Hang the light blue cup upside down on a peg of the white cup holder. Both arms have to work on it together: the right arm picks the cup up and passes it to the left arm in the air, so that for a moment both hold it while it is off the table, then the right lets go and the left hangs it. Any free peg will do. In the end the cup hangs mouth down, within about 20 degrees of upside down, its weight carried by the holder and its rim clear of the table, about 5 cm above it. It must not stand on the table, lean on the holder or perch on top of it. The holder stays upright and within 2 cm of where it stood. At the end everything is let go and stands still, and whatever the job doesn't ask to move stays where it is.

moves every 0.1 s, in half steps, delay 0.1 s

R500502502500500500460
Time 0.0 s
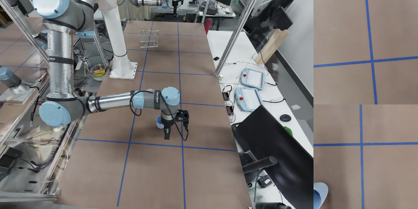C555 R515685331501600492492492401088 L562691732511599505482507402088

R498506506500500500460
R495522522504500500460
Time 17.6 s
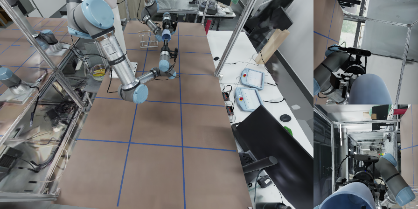C555 R521656528509494599500600506032 L522647540494501400517401498061

R497500470 L499500524502498504490
R496502448 L498502542504494506490
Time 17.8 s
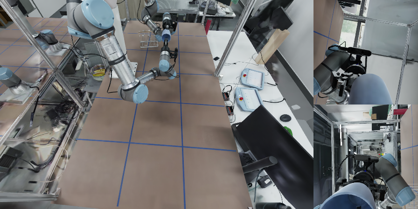C555 R521656528509494599500600506038 L522647540493501400517401498061

R493504414 L495506574511484516490
R490506386 L492508600517476523490
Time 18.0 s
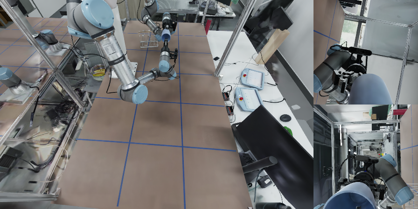C555 R521656525509494599500600506038 L521647542494502400518402497061

R490506382 L486514625527462535490
R490506384 L479518641534454545490
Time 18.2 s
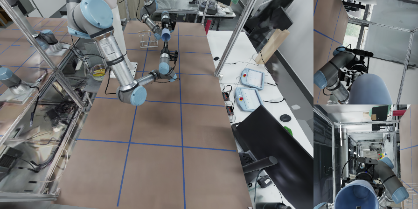C555 R521656519509494599500600506038 L521648547498505400523403495061

R491504410 L473524651540446551490
R494504436 L468526655542440555490
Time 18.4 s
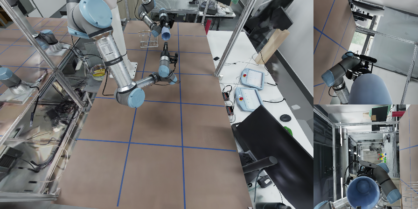C555 R520657512509494599500600506038 L520649555507512401532406491061

R495502460 L466528659544438556490
R497500478 L466528661544436558490
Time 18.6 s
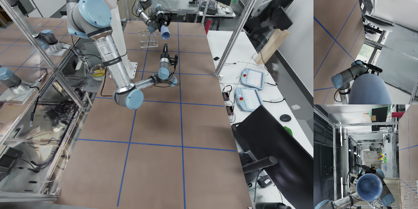C555 R520657508509494599500600506038 L518651565516522404544411487061

R498500488 L464528661544436558490
R498498494 L464528663546436560490
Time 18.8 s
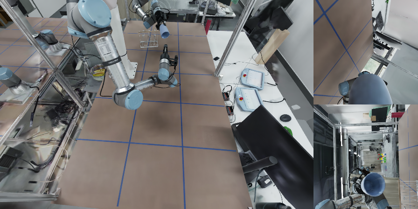C555 R520657506509494599500600506038 L516653574525533409556418486061

R498498496 L462530663546436560490
L462532663546436560490
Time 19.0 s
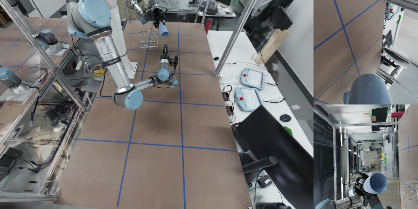C555 R520657506509494599500600506038 L514655584532545417568427487061

L462538663546434558490
L460542664546434558490
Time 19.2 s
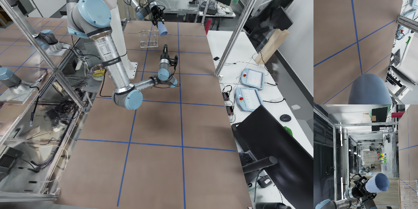C555 R519657506509494599500600506038 L512658593536557426578438490061

L460548666546434558490
L460550666546434558490
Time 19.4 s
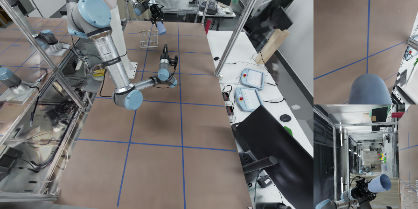C555 R519657506509494599500600506038 L509660603537569437586449495061

L458554666546436558490
L458554666546436560490
